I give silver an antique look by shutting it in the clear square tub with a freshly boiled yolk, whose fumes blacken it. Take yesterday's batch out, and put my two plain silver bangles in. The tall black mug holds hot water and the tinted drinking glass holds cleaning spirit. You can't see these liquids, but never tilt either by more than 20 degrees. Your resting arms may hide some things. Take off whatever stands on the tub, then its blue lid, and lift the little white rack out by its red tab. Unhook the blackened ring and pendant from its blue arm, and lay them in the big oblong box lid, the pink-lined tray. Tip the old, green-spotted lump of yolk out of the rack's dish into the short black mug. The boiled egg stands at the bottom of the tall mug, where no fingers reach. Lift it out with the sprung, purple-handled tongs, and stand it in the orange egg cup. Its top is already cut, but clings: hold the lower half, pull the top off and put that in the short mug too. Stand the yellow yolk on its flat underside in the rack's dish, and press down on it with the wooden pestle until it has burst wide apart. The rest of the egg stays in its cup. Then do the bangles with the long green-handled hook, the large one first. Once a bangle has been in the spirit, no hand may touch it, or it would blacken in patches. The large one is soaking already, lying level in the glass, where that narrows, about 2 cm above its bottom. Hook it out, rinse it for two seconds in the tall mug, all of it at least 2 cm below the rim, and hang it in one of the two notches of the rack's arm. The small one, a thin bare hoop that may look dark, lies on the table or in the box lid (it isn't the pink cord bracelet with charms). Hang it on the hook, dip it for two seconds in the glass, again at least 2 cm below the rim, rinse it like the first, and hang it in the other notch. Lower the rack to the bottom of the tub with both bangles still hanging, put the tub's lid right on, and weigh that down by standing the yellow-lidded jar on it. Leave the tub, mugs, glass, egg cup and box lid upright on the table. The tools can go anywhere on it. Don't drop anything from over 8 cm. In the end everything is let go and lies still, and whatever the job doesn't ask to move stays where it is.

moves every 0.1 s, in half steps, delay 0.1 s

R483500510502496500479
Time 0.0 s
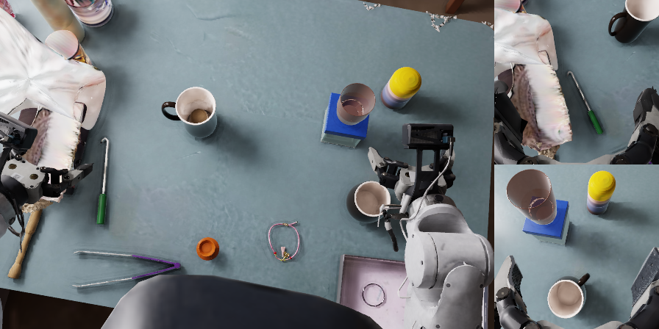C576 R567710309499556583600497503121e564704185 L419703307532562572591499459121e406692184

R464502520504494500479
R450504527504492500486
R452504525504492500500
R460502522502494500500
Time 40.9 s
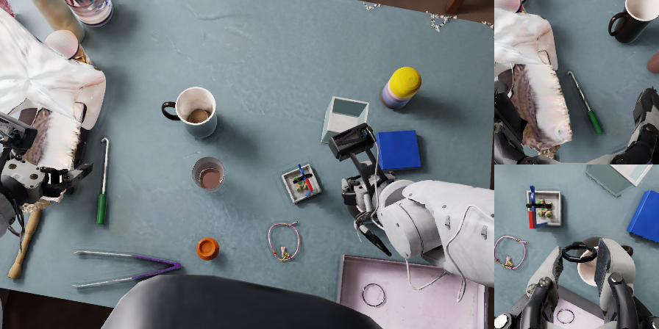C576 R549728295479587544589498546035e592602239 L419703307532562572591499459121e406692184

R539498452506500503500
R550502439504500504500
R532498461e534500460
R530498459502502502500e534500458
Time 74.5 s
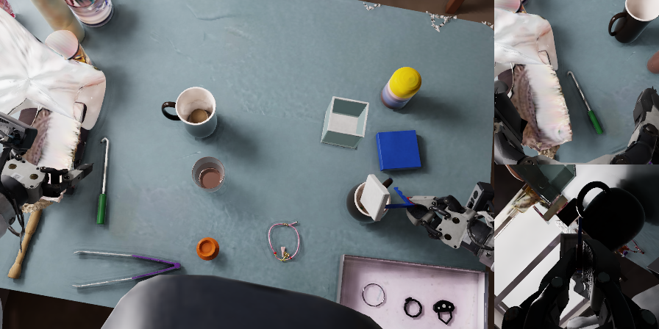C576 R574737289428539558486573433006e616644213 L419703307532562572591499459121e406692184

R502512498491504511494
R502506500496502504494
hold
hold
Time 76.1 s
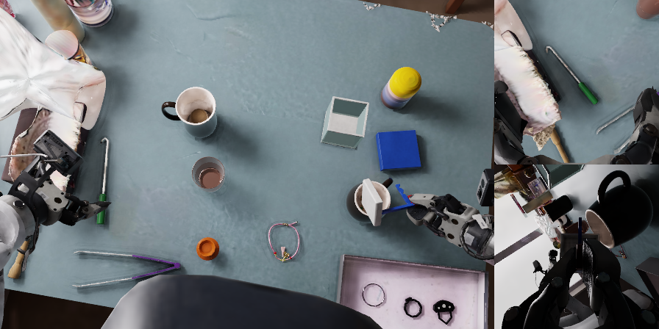C576 R572727288433549556521585451006e619636201 L429715292531581550574512434121e395686184

R484454498523486473494e505508433 L529536451482526524500
R482456500523486473494e503516431 L531534451482528524500
R471454509525486473494 L531532453484528524500e441468536
R461458512523486473494 L532530455484528524500e435462549
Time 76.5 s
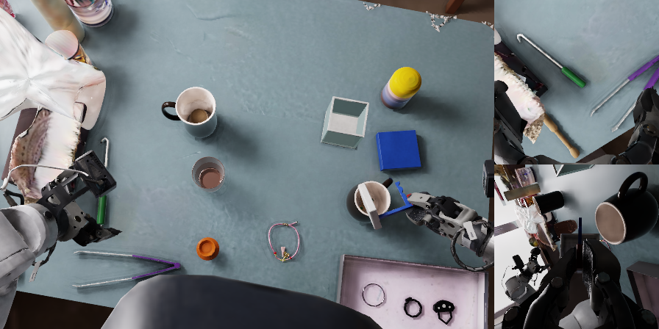C576 R569721287437553557540585466006e620637191 L434722283525590536561514422121e386682187

R447468513523486473494 L529532453484528524500
R441478514523486472494 L532530455484528524500
R435490511521486472494 L534530454484526522500e463482574
R435492513521484472494 L534528456486526522500e463478588
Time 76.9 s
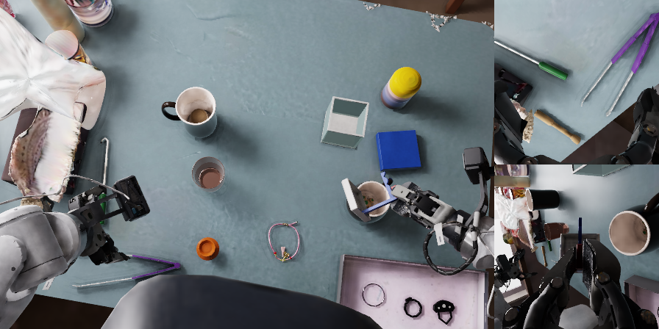C576 R558716291444556561562577487006e620636191 L441730272513597519541512410121e376677200

R435498509519484472494 L526530455484528524500
R434502507519484472494 L528530457484528524500
R432504507521484470494 L524532459485528526500e477438665
R432504507519484470494 L522532462487530525500e505440668
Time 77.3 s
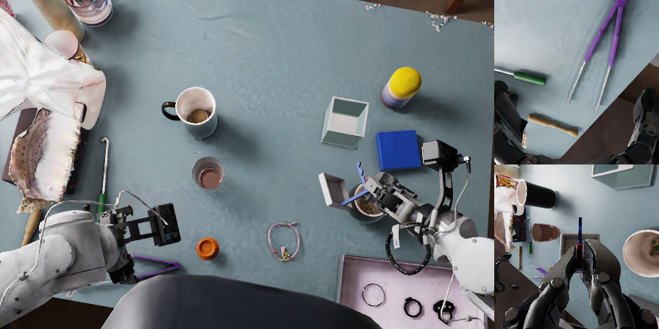C576 R548715294449557564576565503006e620633199 L446736262502600508525507403121e371671219

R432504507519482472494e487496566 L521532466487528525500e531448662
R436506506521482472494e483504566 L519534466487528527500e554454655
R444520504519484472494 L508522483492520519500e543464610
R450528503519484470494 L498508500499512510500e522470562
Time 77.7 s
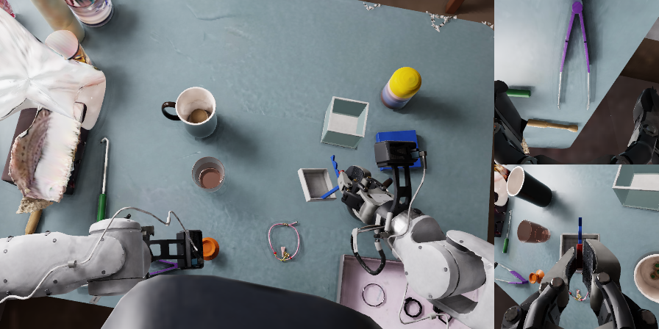C576 R537716297455557569587545520006e617632213 L450742253489599498509499400121e375663245

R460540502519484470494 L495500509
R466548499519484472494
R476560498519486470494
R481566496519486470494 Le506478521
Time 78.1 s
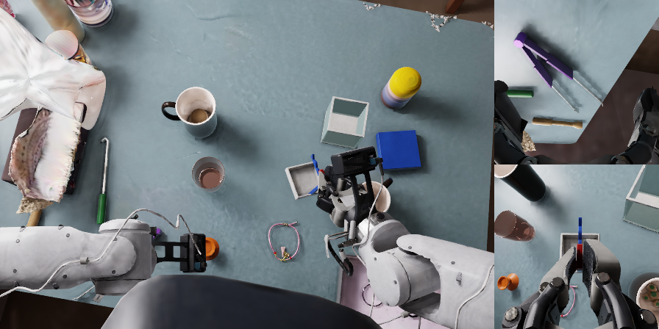C576 R530724299461555574592518536006e611635228 L450743254486599499505500400121e377659252

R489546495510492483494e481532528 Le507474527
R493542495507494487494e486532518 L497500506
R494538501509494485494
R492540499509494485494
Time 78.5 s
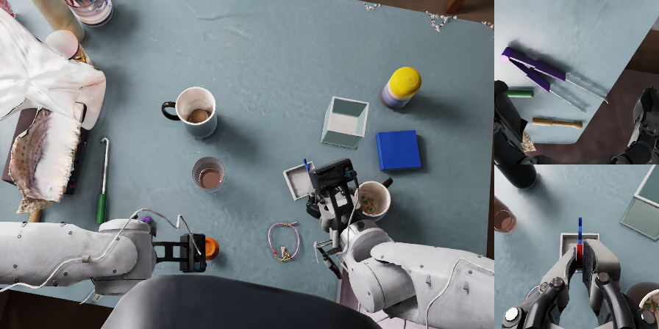C576 R528732299463553576591503542006e606640234 L450743254486599499505500400121e378656255

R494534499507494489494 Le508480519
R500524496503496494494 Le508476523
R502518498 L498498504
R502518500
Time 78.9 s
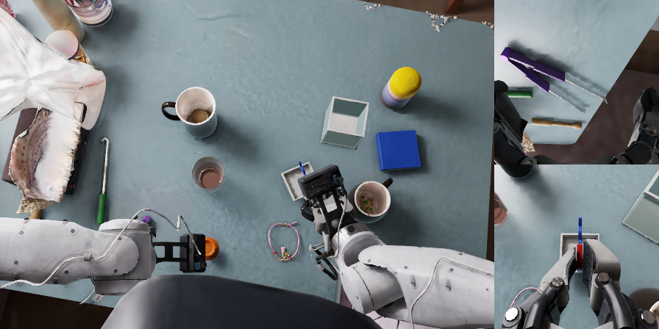C576 R527736299463552577590498544006e603644238 L450743254486599499506500400121e379653257

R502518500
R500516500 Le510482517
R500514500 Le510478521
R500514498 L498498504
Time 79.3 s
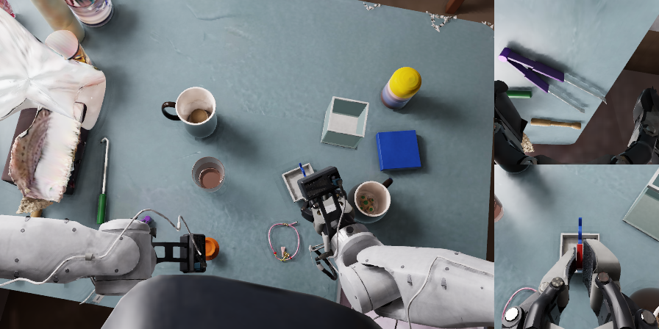C576 R527740299464552577590497544006e602645238 L450743254486599499506500400121e379652259

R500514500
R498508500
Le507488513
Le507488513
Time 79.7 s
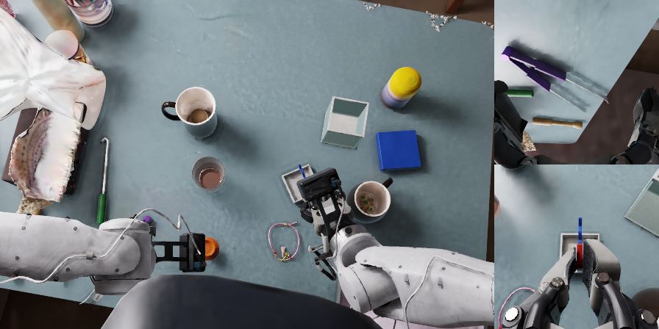C576 R527741299464553577590497544006e602647238 L450743254486599499506499400121e380650260

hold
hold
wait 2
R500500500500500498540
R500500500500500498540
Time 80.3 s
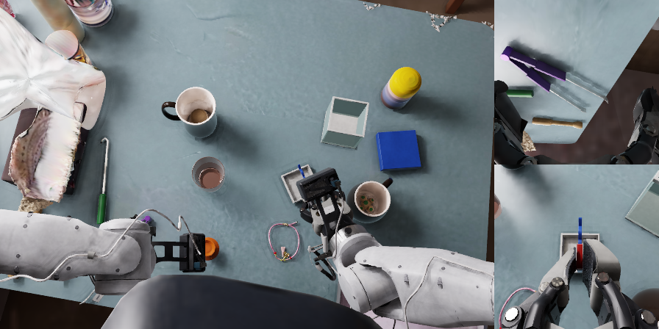C576 R527741299464552577590497544013e602647239 L450743254486599499506500400121e380649261

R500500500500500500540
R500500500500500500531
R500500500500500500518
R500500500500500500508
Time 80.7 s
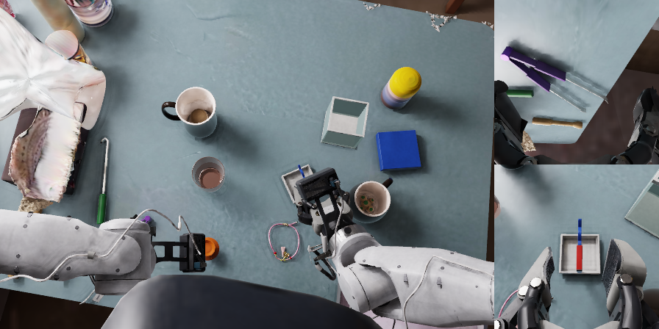C576 R527741299464552577590497544061e601647239 L450743254486599499506500400121e380649261

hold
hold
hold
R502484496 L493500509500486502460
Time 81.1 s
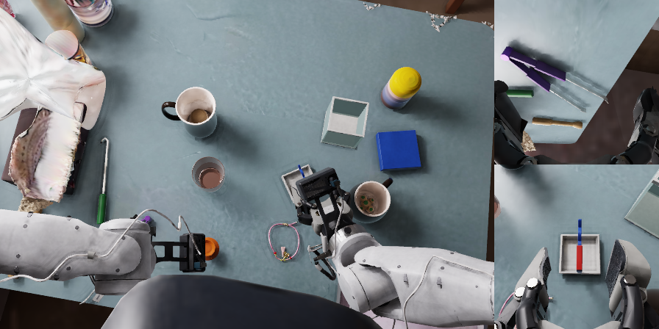C576 R527741299464552577590497544062e602646238 L450743254486599499506500400121e380649261

R505466491 L486500520498472502460
R507456489 L481502528498466504460
R507456489 L479502528500464504476
R503472494 L479502526500464504488e494484499
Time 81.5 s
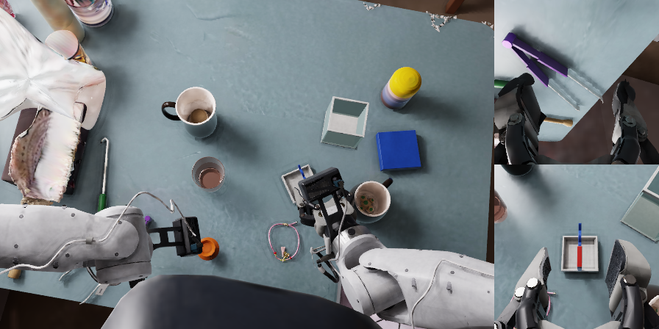C576 R527734298464552577590497544062e604642237 L447743259485599495527499404071e379647260

R502490498 L477502527498466504500e494480501
R502502498 L477500532500466504500
R504502496 L477500530500466504500
R502502496 L486500520500480502500
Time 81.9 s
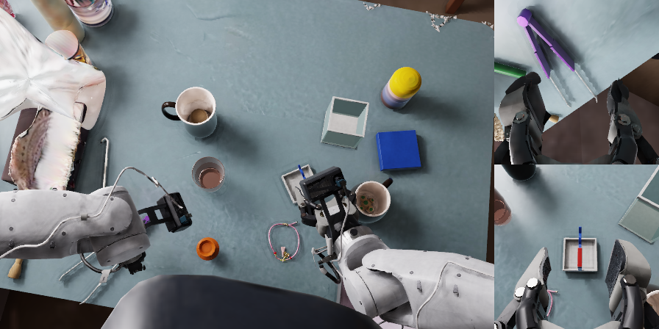C576 R527732298464552577590497544062e605641236 L443743264484598490550499413067e377645259

R502502498 L487502515500482502500
L487502513498478502500
L486502518498478502500e498488502
L491502511500488502500e501486506
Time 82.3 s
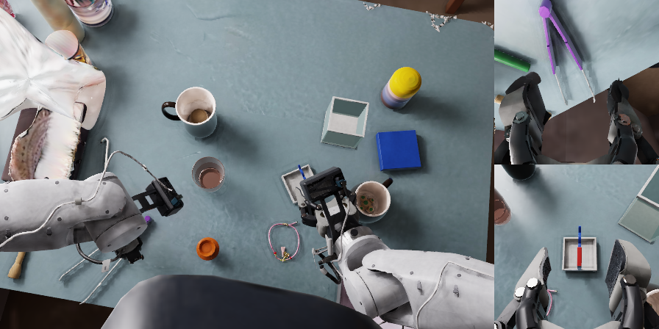C576 R528732297464552577590497544062e605641236 L442743267485598487561498421067e377645259

L489500513500490502500
L491500509500488502500
L489500513500486502500
L491500511500486502500
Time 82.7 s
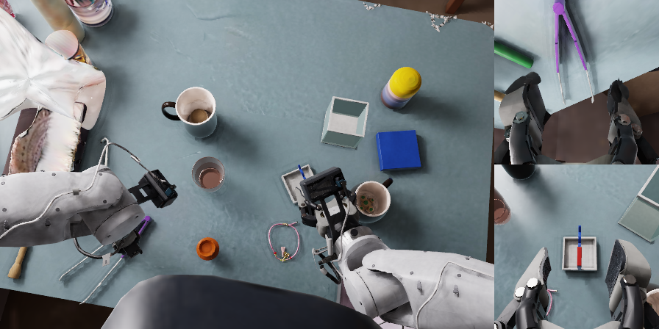C576 R528732297464552577590496544062e605641236 L440743269485598486567499425067e376643259

L491502513500486502500
L495502507500490500500
L496502502e500490504
L496502500e503490506
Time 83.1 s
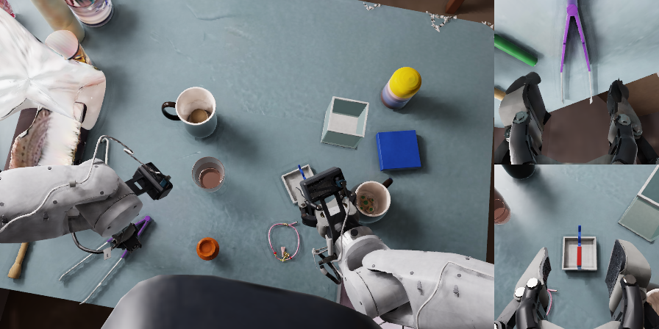C576 R528732297464552577590497544062e605641236 L439743271486598485572499430067e376643259

L496500502
hold
hold
hold
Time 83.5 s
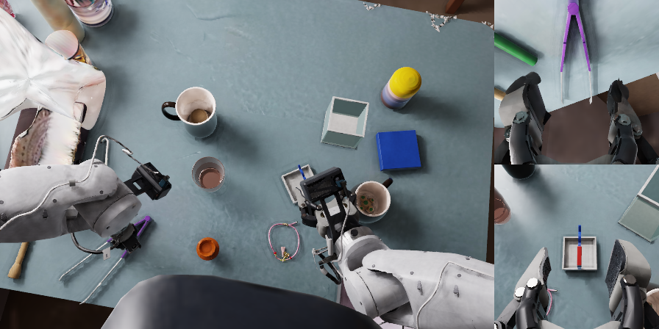C576 R528732297464552577590497544062e605641236 L439743271485598485572500430067e378643260

L496520498493502507495
L493540495485502514495
L491550491486500516500
L491548491487500513500
L491540491489500511500
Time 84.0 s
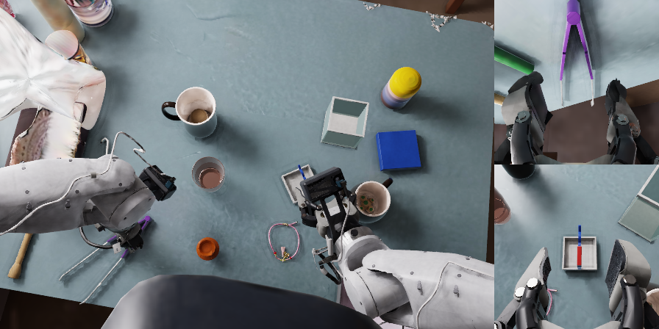C576 R528732297464552577590497544062e605641236 L438750270478595478571500430063e382646264

L493532493493500509500
L493520495494500505500e520498514
L495516494e513494513
L494514503
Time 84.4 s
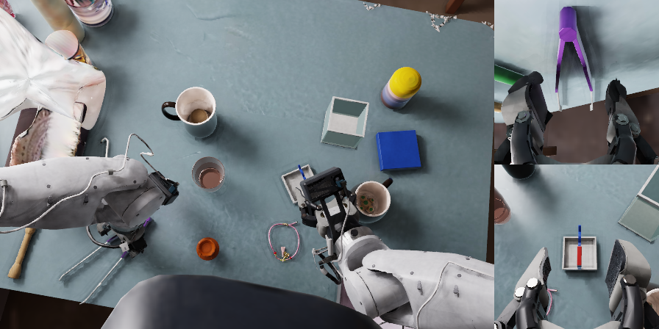C576 R528732297464552577590497544062e605641236 L437756268474593473571500430063e387648267

L496514500
L498514498
L498514496
L497514494
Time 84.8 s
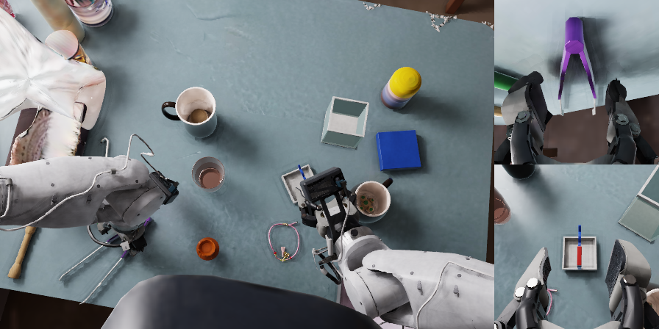C576 R528732297464552577590497544062e605641236 L437759269474593473571500430063e389649268

L496514496
L496510496e509496507
L498506498e507494507
hold
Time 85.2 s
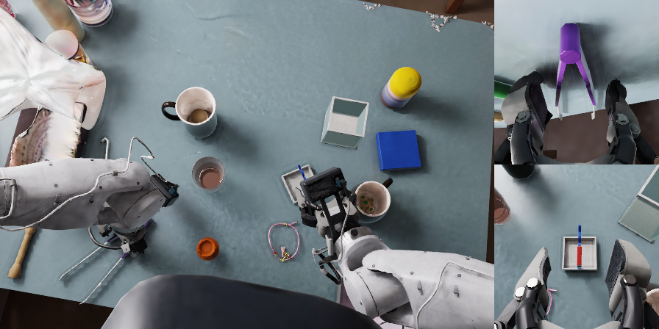C576 R528732297464552577590497544062e605641236 L436761268474593473571500430063e389649268

hold
hold
hold
L498500500500500500473
L498500500500500500473
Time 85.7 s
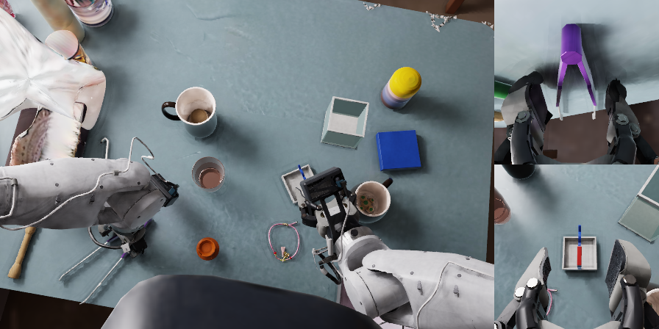C576 R528732297464552577590497544062e605641236 L436761268473593473571500430054e390649269

L498500500500500500482
L500500500500500500495
hold
hold
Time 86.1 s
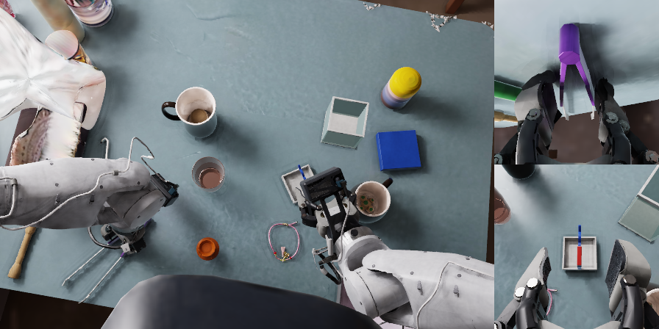C576 R528732297464552577590497544062e605641236 L436761268473593473571500430039e389648268

hold
L500500500500500500506
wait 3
L500472500
L500444502
L507414513511502489500
L512398523518504478500
L513394527523504472500
